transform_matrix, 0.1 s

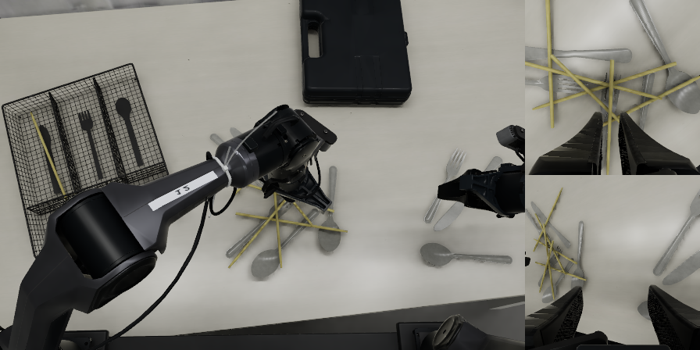R 234 -331 145, 24 49 -84, -5 -85 -52, 59. L 270 -60 92, 4 -5 -100, -67 -74 1, 15. Camera -2 0 849, 37 -3 -93, -3 -100 2
right matrix: 0.969 -0.049 0.244 0.234 -0.167 -0.854 0.493 -0.331 0.184 -0.518 -0.835 0.145; gripper: 0.059
left matrix: 0.741 -0.670 0.042 0.270 -0.668 -0.742 -0.052 -0.060 0.066 0.010 -0.998 0.092; gripper: 0.015

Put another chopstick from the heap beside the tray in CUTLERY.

right matrix: 0.968 -0.049 0.244 0.235 -0.168 -0.854 0.493 -0.331 0.184 -0.519 -0.835 0.145; gripper: 0.060
left matrix: 0.740 -0.671 0.042 0.288 -0.669 -0.741 -0.051 -0.078 0.065 0.010 -0.998 0.070
